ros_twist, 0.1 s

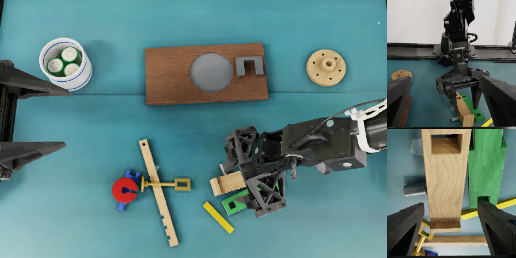R -37 -76 40, -12 33 -94, -94 -34 1, 47. L 7 181 305, 2 -100 0, -100 -2 3, 65. Camera -157 4 837, 27 0 -96, 0 -100 0

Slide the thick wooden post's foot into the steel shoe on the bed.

right_twist: {linear: {x: -0.003, y: 0.007, z: -0.017}, angular: {x: 0.00, y: 0.00, z: 0.00}}
right_gripper: {position: 0.046}
left_twist: {linear: {x: 0.000, y: 0.000, z: 0.000}, angular: {x: 0.00, y: 0.00, z: 0.00}}
left_gripper: {position: 0.065}
